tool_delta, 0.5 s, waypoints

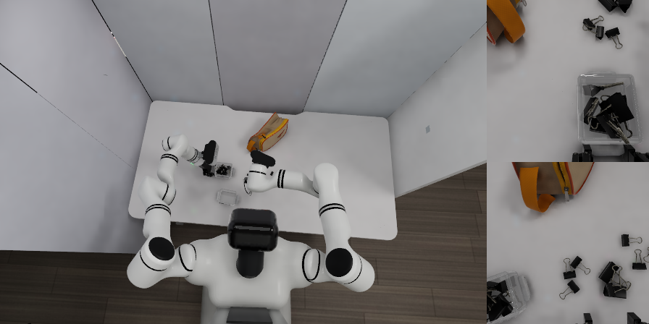R 41 1202 291, 0 99 12, 90 5 -43, 44. L -147 1259 384, 33 94 -2, -12 2 -99, 39. Camera 1276, 0 95 32, 100 0 0

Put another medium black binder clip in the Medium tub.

R498520501494502503501 L500500500500500500461
